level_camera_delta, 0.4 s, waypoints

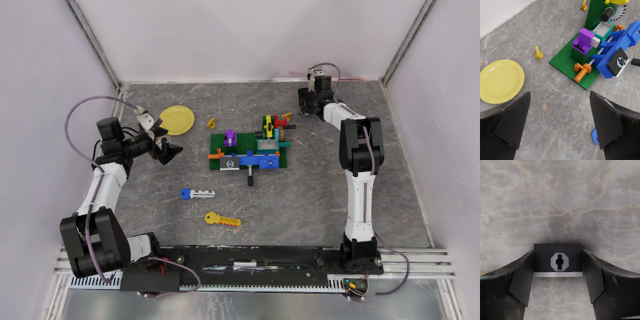R 252 943 760, -6 66 75, 100 -1 9, 65. L -243 775 504, 73 30 62, 64 1 -76, 81. Camera 962, -3 88 48, 100 3 0

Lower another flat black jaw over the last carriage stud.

R497477496499500500459 L500500500500500500501
